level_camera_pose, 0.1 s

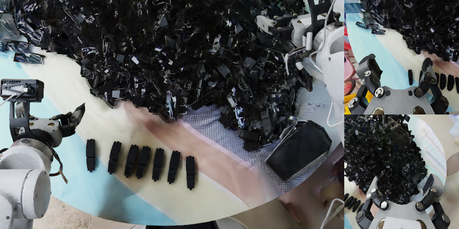R 227 599 365, -22 59 78, 96 -1 28, 120. L -252 709 197, 0 64 77, 100 0 0, 109. Camera 863, 0 97 25, 100 0 0
R557650341478559578596499528120 L437677299500564577600500500109

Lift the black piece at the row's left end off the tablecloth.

L439677296499581558600500501066
